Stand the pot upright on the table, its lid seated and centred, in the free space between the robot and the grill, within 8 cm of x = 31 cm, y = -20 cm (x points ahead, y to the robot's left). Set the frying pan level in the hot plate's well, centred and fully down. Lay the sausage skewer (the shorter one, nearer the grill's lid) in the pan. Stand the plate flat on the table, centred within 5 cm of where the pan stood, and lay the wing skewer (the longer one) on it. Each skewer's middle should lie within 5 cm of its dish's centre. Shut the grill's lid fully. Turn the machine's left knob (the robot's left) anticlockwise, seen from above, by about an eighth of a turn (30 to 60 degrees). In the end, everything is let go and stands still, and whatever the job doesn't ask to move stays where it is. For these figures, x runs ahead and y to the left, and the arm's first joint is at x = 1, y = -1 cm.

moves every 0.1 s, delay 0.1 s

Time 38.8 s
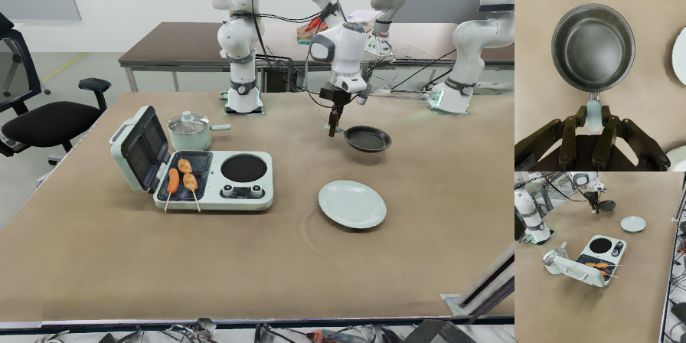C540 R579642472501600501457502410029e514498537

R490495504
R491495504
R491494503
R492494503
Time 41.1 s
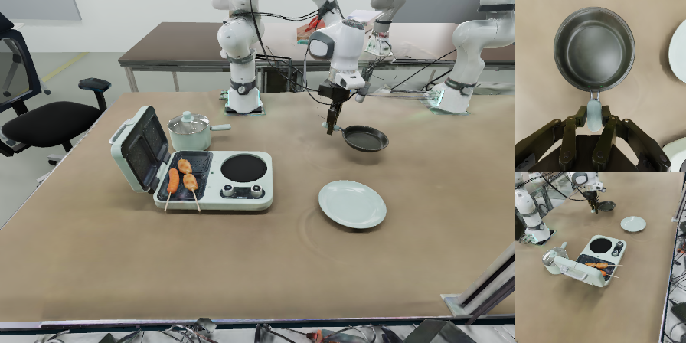C540 R577640473500600500456500410029e512497538

hold
hold
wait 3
R491497497500505500490
R483494495500509500490
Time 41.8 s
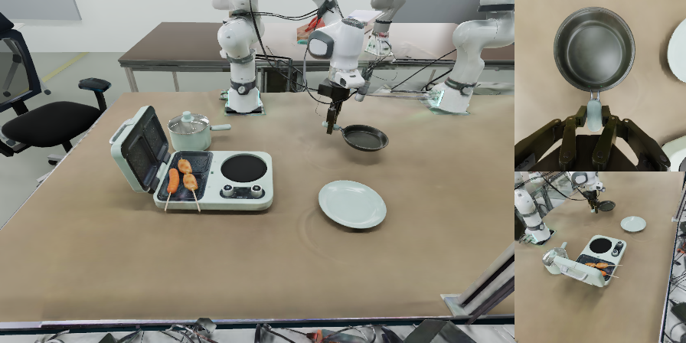C540 R577640473500600500456500410029e511496538

R471488492500515500490
R462483491500520499490
R468484493500516499490
R466484494500517499490
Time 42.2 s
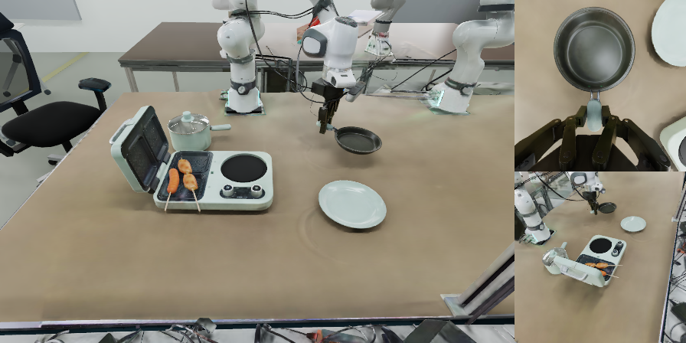C540 R569637470499600500443500418029e507495539

R465485494500519499490
R473489496500516499490
R469490494499517499490
R465490492499519499490
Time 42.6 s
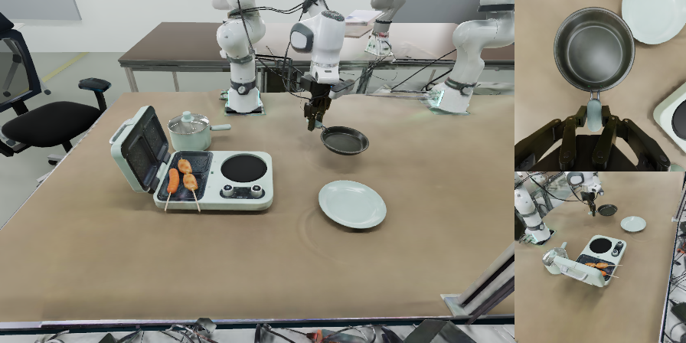C540 R559634468499600500429500430029e499493542

R472492494500515499490
R468492492500517499490
R465492491500519499490
R472494492499516499490
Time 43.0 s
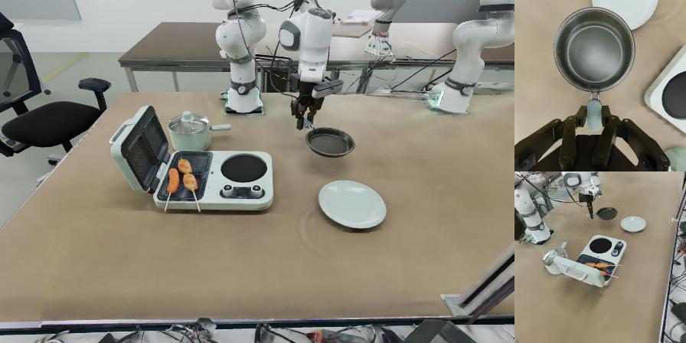C540 R550632466500600501419500442029e495492544

R468495491499517499490
R465496490499519499490
R472496492499515499490
R468497490499517499490
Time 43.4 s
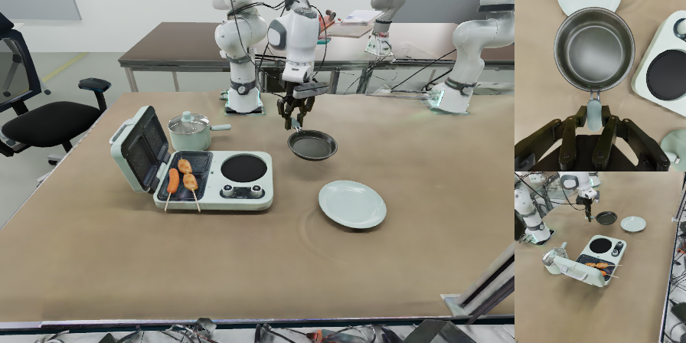C540 R538631463499600501408500461029e490492546

R465497489499519499490
R472497490499516499490
R468497489499517499490
R465497488499519499490
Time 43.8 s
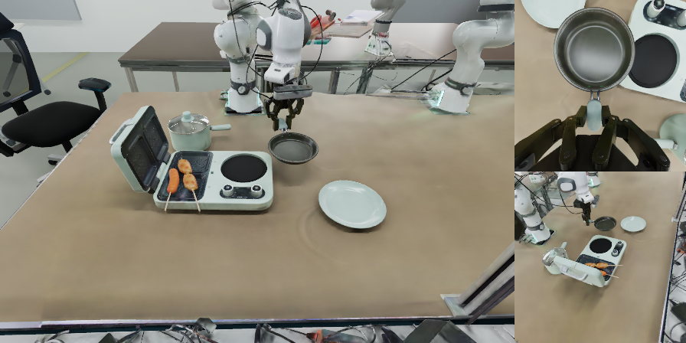C540 R527631461500600501402500478029e487492547

R472497489499516499490
R468497488498517499490
R465497487498519500490
R471497489498516500490
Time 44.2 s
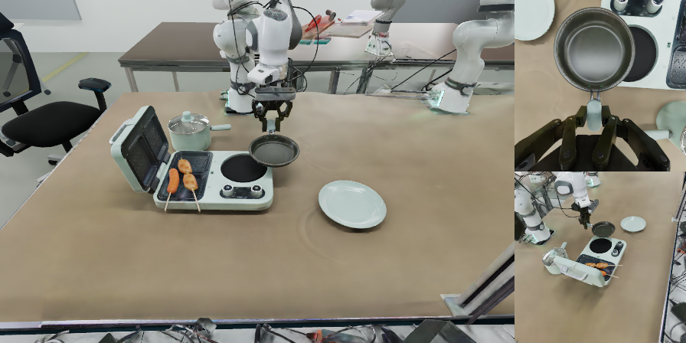C540 R517632458500600501400500497029e485492548

R470499488498517499490
R470501488498518499490
R478500489498513499490
R483507490498509499490
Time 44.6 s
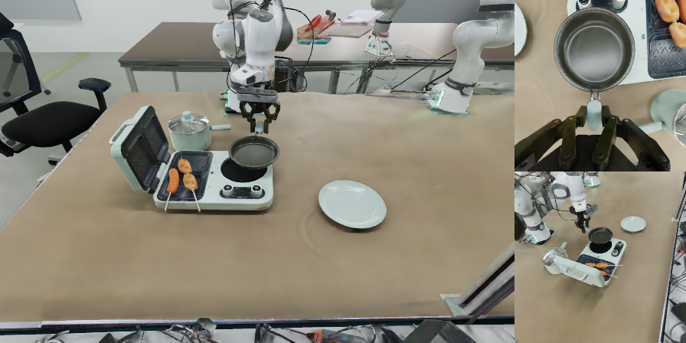C540 R507632456499600501401499515029e484492548

R488513490498506499490
R494513490498505500490
R497518490498503500490
R500520489
